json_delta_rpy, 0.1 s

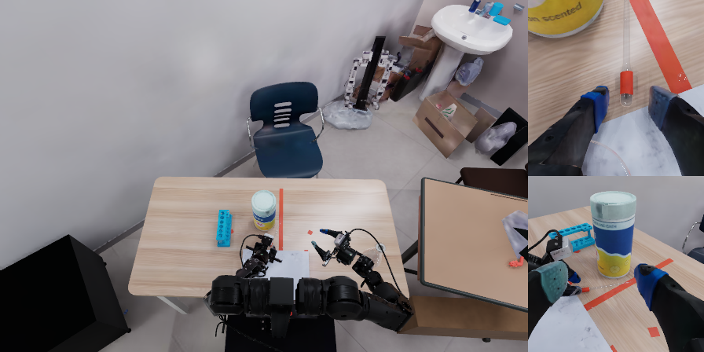R 270 -141 230, 59 80 -6, 80 -59 0, 56. L 303 52 29, 69 -28 -67, -38 -93 -1, 32. Camera -186 32 1369, 54 3 -84, 3 -100 -2

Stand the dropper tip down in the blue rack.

{"left": {"position": {"x": 0.9, "y": -0.3, "z": -2.2}}}
